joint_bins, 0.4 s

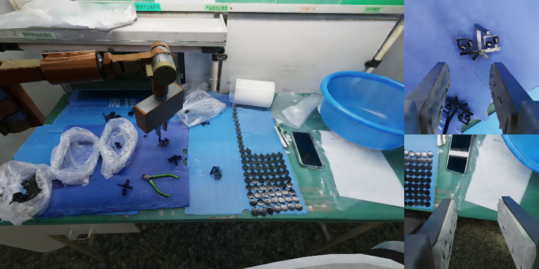R joints 77 11 -19 -108 122 118 54, 372 -525 432, 19 -1 -98, 0 -100 1, 23. L joints -9 89 -9 -72 -85 94 -127, 588 41 99, 9 12 -99, 68 -74 -3, 22. Base. Head -10 48. Camera 119 -9 582, 66 -13 -74, -17 -99 2

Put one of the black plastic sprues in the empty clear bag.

128 128 128 128 128 128 128 67 128 130 132 130 130 124 126 66 128 128 128 128 128
